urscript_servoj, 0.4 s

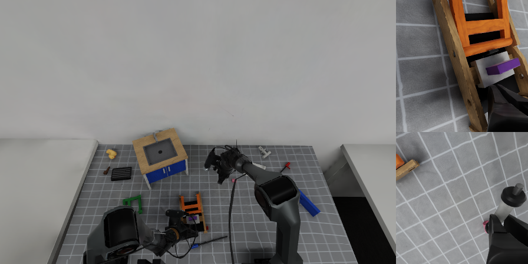R joints 25 114 -74 -6 41 -39, 385 -139 93, 20 3 -98, 90 -40 17, 12. L joints -71 115 -26 -30 -32 -36, 163 9 21, 41 -45 -79, -23 -89 39, 0. Camera -78 -27 965, 63 1 -78, 1 -100 0
servoj([0.4289, 1.9963, -1.2901, -0.0965, 0.7086, -0.6843]) # right
rq_move(224) # right
servoj([-1.2349, 2.0124, -0.4554, -0.5256, -0.5579, -0.6227]) # left
rq_move(255) # left

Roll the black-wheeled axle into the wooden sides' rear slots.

servoj([0.4447, 1.9787, -1.2697, 0.0298, 0.7276, -0.4127]) # right
rq_move(255) # right
servoj([-1.2209, 2.0120, -0.4802, -0.5171, -0.5945, -0.6367]) # left
